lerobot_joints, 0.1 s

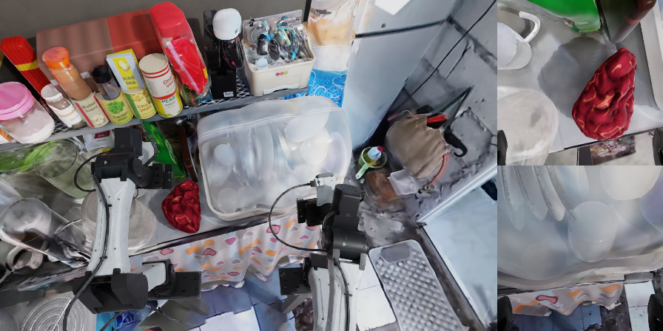R joints -11 29 48 -62 -15 -13, 181 -221 220, 74 12 -66, 15 -99 -1, 89. L joints 4 70 78 -77 1 3, 252 242 239, 38 1 -92, 1 -100 0, 96. Camera -164 -29 980, 52 -1 -85, -3 -100 -1
{"right_j1.pos": -11.2, "right_j2.pos": 29.1, "right_j3.pos": 47.7, "right_j4.pos": -61.6, "right_j5.pos": -15.2, "right_j6.pos": -13.3, "right_grip.pos": 91, "left_j1.pos": 3.9, "left_j2.pos": 69.6, "left_j3.pos": 78.5, "left_j4.pos": -76.6, "left_j5.pos": 1.1, "left_j6.pos": 2.5, "left_grip.pos": 98}

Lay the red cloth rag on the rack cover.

{"right_j1.pos": -12.0, "right_j2.pos": 29.1, "right_j3.pos": 47.6, "right_j4.pos": -61.1, "right_j5.pos": -15.5, "right_j6.pos": -13.5, "right_grip.pos": 91, "left_j1.pos": -2.4, "left_j2.pos": 64.2, "left_j3.pos": 62.5, "left_j4.pos": -62.3, "left_j5.pos": 6.2, "left_j6.pos": 10.9, "left_grip.pos": 99}
